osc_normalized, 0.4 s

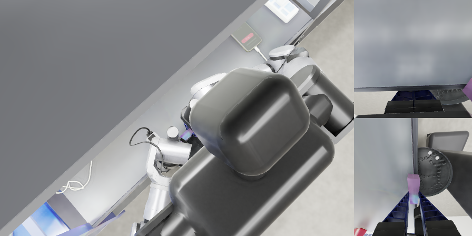R 179 -38 29, 1 14 -99, -100 1 -1, 25. L 150 79 -53, 0 0 -100, -1 -100 0, 2. Camera 75 129 1209, 14 -14 -98, -69 -73 0

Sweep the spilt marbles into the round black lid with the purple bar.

[0.035, -0.003, 0.006, 0.000, 0.000, 0.000, 1.00, -0.004, 0.247, -0.007, 0.001, 0.000, 0.000, 1.00]
